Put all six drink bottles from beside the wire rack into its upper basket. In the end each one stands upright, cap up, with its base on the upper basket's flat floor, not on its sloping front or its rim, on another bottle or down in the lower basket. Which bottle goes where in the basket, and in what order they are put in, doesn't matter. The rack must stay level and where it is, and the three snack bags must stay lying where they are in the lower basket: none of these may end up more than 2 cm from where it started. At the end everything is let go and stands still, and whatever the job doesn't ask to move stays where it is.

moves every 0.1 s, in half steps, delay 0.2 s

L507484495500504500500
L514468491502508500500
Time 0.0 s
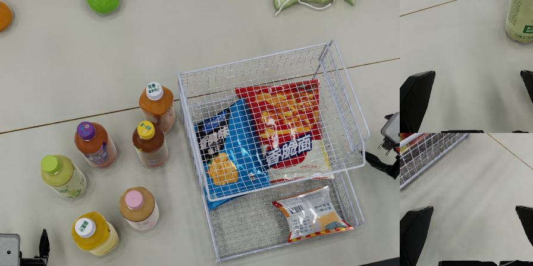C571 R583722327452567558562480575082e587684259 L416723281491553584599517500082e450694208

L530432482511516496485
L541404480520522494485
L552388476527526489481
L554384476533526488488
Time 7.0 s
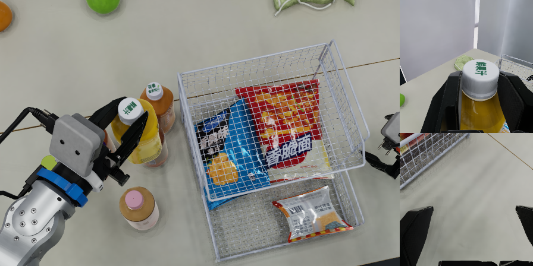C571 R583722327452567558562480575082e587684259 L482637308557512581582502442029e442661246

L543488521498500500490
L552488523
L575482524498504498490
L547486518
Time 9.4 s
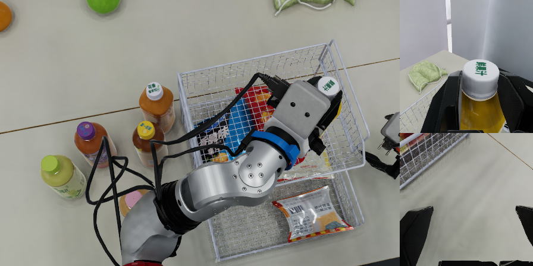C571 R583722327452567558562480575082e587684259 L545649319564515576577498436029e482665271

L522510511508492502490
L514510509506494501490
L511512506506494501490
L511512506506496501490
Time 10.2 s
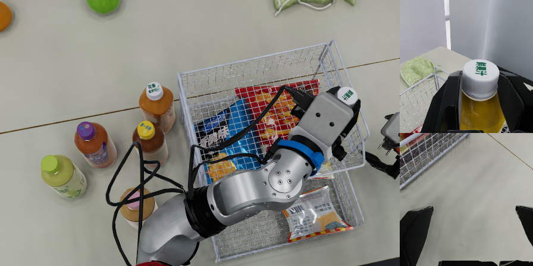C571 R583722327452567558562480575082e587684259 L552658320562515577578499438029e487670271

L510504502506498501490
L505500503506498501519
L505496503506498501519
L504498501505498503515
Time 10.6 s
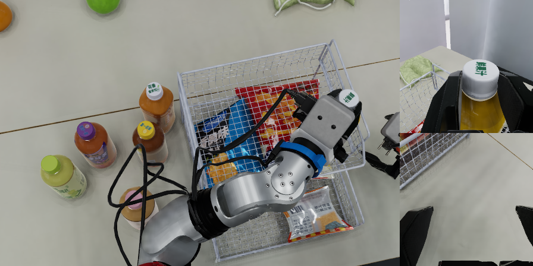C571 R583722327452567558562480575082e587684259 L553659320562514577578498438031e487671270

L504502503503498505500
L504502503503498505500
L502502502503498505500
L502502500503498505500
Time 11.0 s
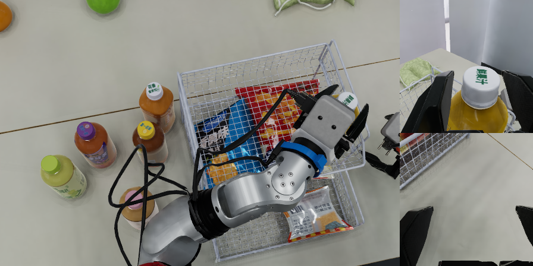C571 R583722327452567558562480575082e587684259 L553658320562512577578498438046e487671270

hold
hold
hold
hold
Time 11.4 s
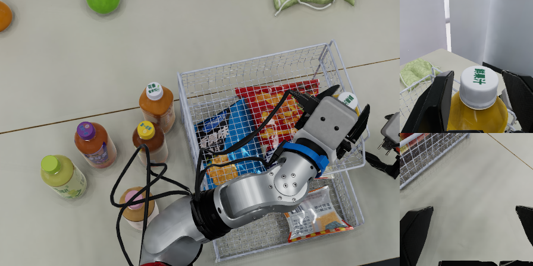C571 R583722327452567558562480575082e587684259 L554659320562512578578500438046e487672270

L485500485500504500500
L472498468500508500500
L453500451498512500500
L447502442498516500500
L441504441498516498500
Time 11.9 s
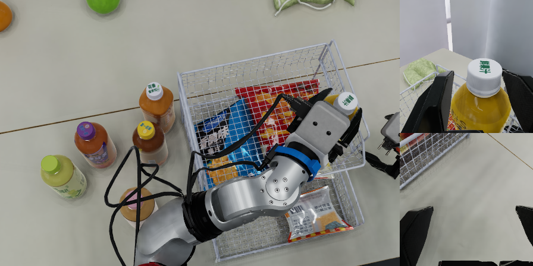C571 R583722327452567558562480575082e587684259 L549659316563513577577502437046e483673270

L461502453498514498500
L458504459498512498500
L442512464498508498500
L428516463498508500500
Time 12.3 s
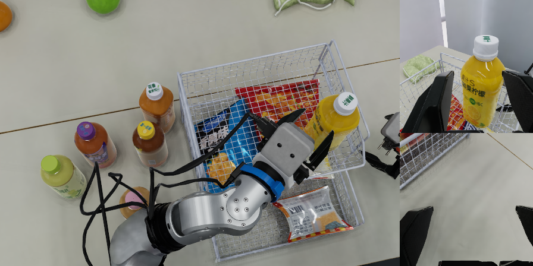C571 R583722327452567558562480575082e587684259 L539660309567513573573502432046e472677267

L452508464498510498500
L454510468498508498500
L443518472498506498500
L426522472
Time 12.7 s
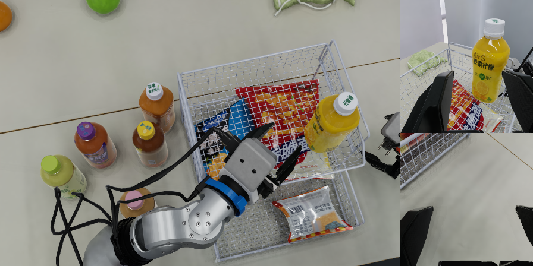C571 R583722327452567558562480575082e587684259 L528662304569513571572501430046e462681261

L450514473500506498500
L452514474500506498500
L444518474
L425522478
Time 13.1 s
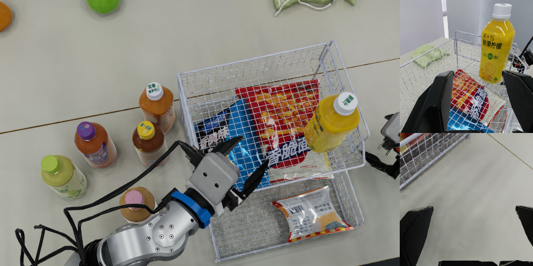C571 R583722327452567558562480575082e587684259 L517666301570514570570500429046e453684252

L446510483
L446512483502500498500
L441516480
L427526479500496500500
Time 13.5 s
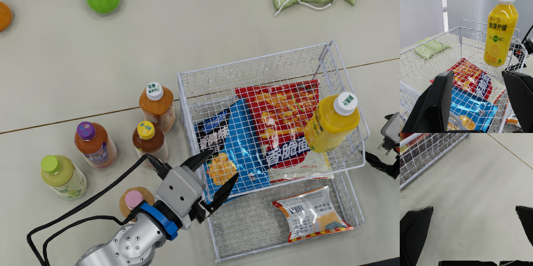C571 R583722327452567558562480575082e587684259 L507670297571514569570499429046e447687240

L446512483
L446510483506498499500
L441520478
L427532477502496502500
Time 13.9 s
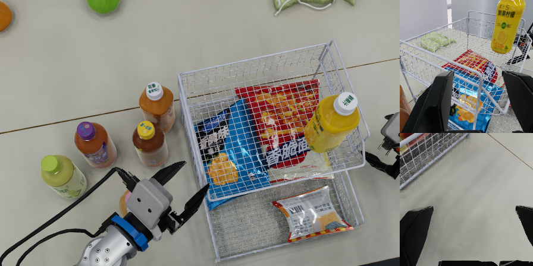C571 R583722327452567558562480575082e587684259 L496675294569514571571498430046e444688228

L442518484
L444518482
L439526477502498500500
L432534474
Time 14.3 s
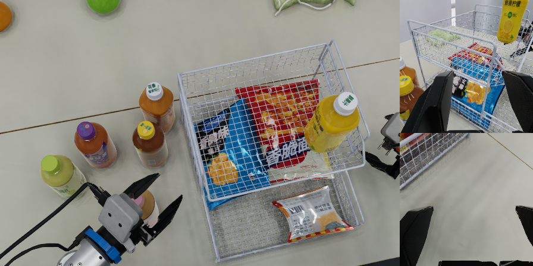C571 R583722327452567558562480575082e587684259 L486680291568514572572499431046e445689217

L445526478
L455522481502498502500
L460520484
L466520485
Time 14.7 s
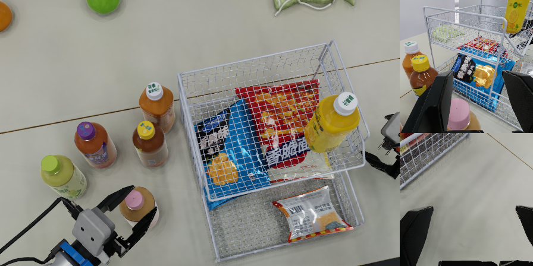C571 R583722327452567558562480575082e587684259 L476685287567513573574499433046e446690210

L472516486
L476516487
L480514488498498500500
L484512489
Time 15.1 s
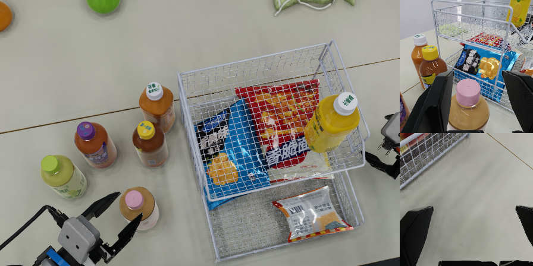C571 R583722327452567558562480575082e587684259 L470687286566513574574500433046e447690208

L486512489
L486510489
L486512489
L490508490
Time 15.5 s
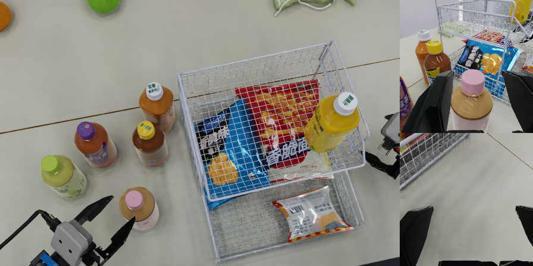C571 R583722327452567558562480575082e587684259 L468689285566513574575500434046e448690207

L495506493
L497504493
L499504494
L499504494
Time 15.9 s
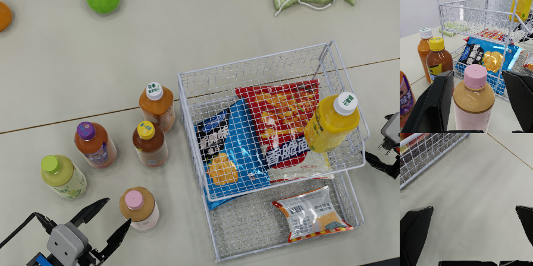C571 R583722327452567558562480575082e587684259 L467689284566513574575500434046e448691206

L499504494
L501502496
hold
hold
hold
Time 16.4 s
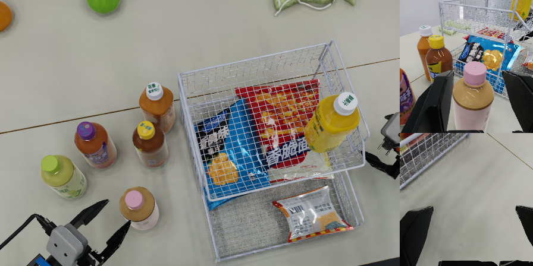C571 R583722327452567558562480575082e587684259 L466690284565514574575500434046e448691206

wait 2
L513516515
L526534530
L534544542
L536544542
L525530528
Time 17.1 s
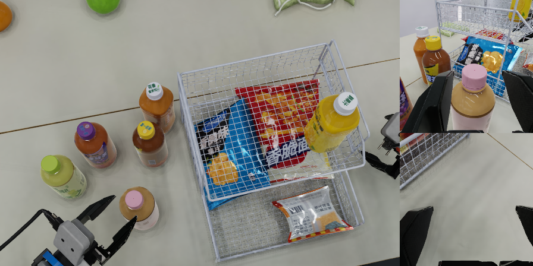C571 R583722327452567558562480575082e587684259 L470693288566512574574500433046e449693209

L515520517498500502495
L508512510498500502495
L507506507500500500460
L503504505500500500460
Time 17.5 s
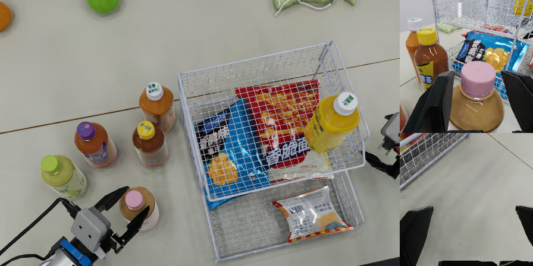C571 R583722327452567558562480575082e587684259 L473697291566513574574499433043e450695212

L504504503500500500472
L504504503500500502473
L504504503500500502473
L502504502500500502473
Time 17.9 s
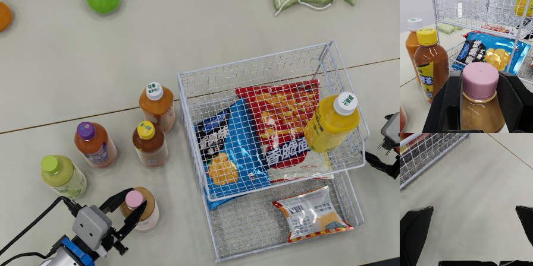C571 R583722327452567558562480575082e587684259 L474697292566513574575499433028e450695213

L502492502
L502478502
L501454504
L503428507
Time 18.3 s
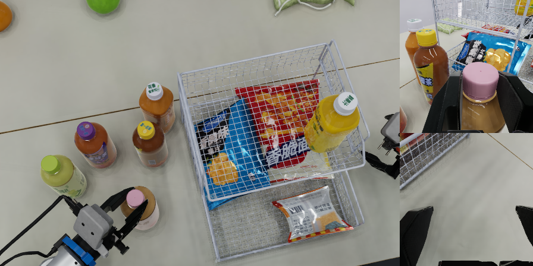C571 R583722327452567558562480575082e587684259 L474697292566515574575500433028e449695213

L505432505507502497490
L506454501509502496490
L502478500507502497490
L500480500509502498490
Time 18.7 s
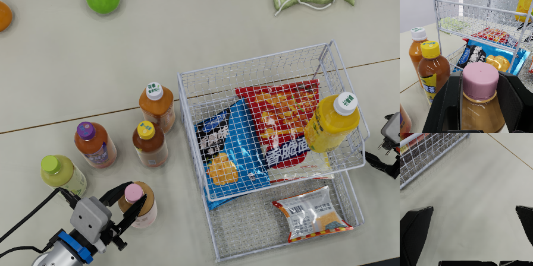C571 R583722327452567558562480575082e587684259 L474691293566517573575498434028e447692215

L502480500509502498490
L500480502509500498490
L500484500507500497490
L502488500
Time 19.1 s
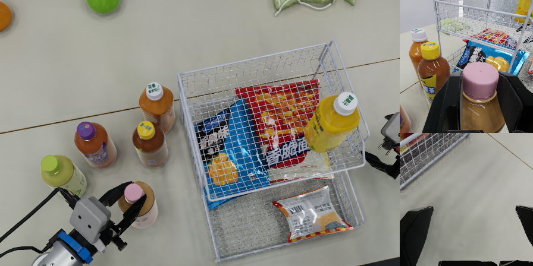C571 R583722327452567558562480575082e587684259 L474690293566516574575498434028e447692215

L502492500
hold
hold
hold
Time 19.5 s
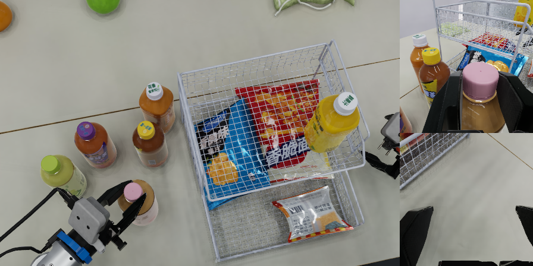C571 R583722327452567558562480575082e587684259 L474688293566514574575499434028e446692215

hold
L503470507
L506442511500502500490
L510410518
L511398525496502499490
L512392529494502499490
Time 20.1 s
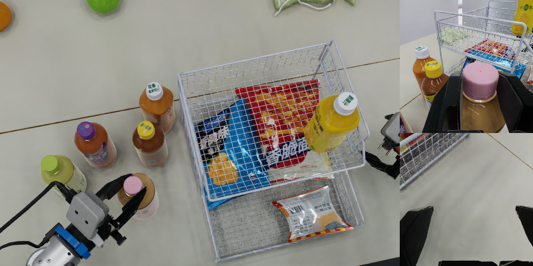C571 R583722327452567558562480575082e587684259 L475679295567512573574501433028e444688220

L512396531490500498490
L513402537488498498490
L516406540488498498490
L522410543489494496490
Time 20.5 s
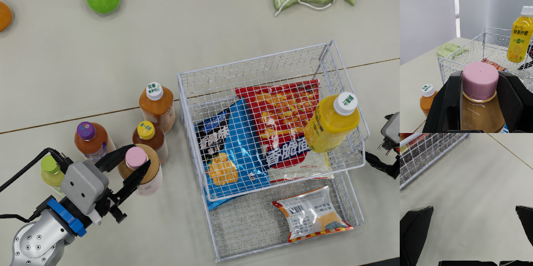C571 R583722327452567558562480575082e587684259 L480655300569512571571504430028e440675234

L525414548488490498490
L540432551486490497490
L552442556486488499490
L558476557488488500490
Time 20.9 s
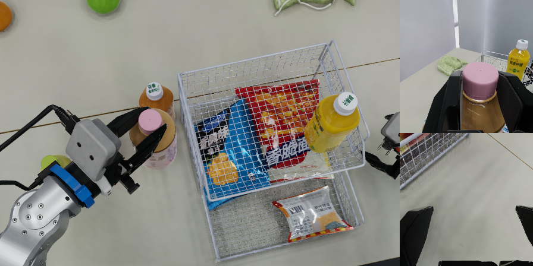C571 R583722327452567558562480575082e587684259 L488635306569511572572504430028e444661248

L554496556490486500490
L551508551492488500490
L556510546496490499490
L556512546500490500490
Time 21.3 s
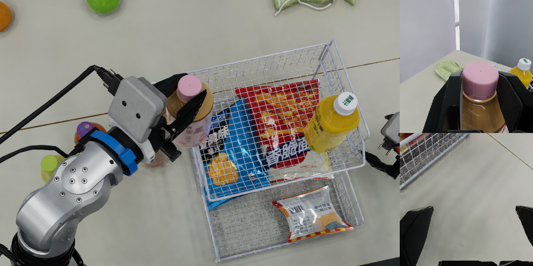C571 R583722327452567558562480575082e587684259 L500632314567515573574501432028e452655259

L558516545500490500490
L532508535502490500490
L530510535504488501490
L537516536504486501490
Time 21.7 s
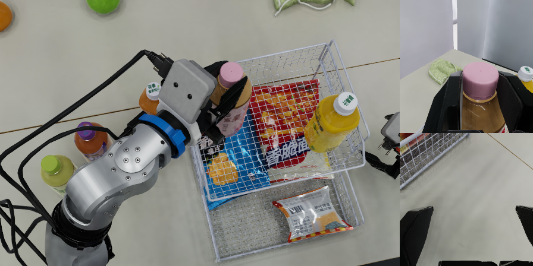C571 R583722327452567558562480575082e587684259 L512636319567516573574499433028e460656265

L557526540502488500490
L530516533502490502490
L525520536504486503490
L535526536504486503490
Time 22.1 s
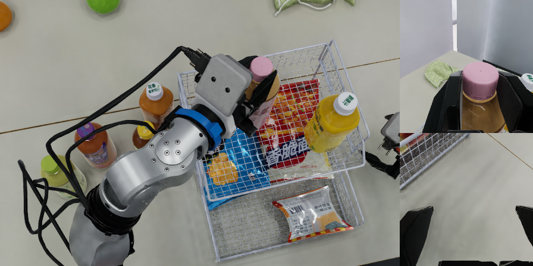C571 R583722327452567558562480575082e587684259 L522640323565516574575498434028e467658268

L556530536504486501490
L531518529504488501490
L520526531504486503490
L523532527505486503490
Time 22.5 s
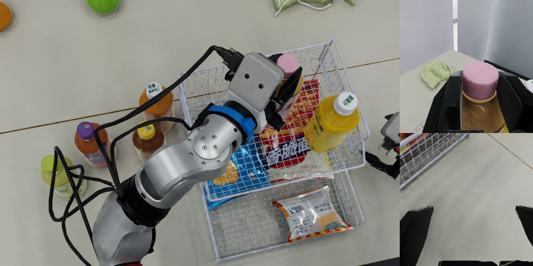C571 R583722327452567558562480575082e587684259 L531645326563516576577498437028e473661270

L532536525504488503490
L526528522505490503490
L510514520505490503490
L503514517505490503490
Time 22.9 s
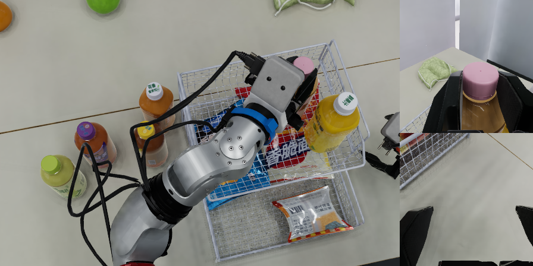C571 R583722327452567558562480575082e587684259 L537652329560516579580498440028e478664271

L500516512505492503490
L500518510505494503490
L500512508505496503490
L503506505507496504490
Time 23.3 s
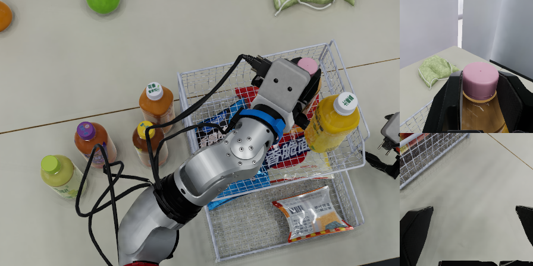C571 R583722327452567558562480575082e587684259 L538656331557517580581497442028e479667271

L505506505507496504490
L505508505507496504490
L503506507505496503490
L499500506505496503520
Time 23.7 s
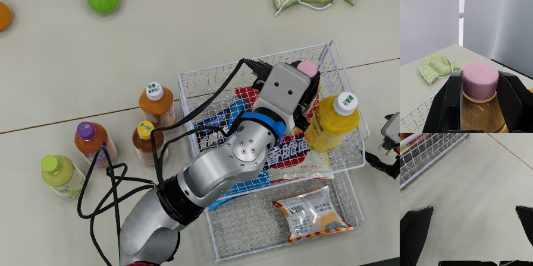C571 R583722327452567558562480575082e587684259 L539659331557516580582498442028e480669271

L499500504505498505520
L497500504505498505516
L497506504503498507500
L497506504503498507500
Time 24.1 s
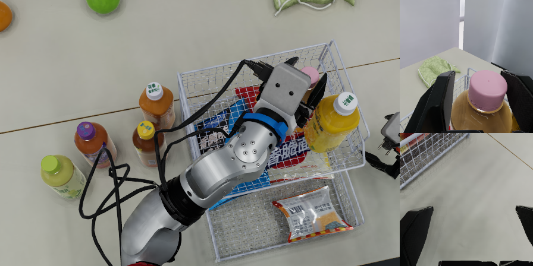C571 R583722327452567558562480575082e587684259 L539658331557513581582497443046e480669271

L495508505500496508500
L497510504501498506500
L497506504
hold
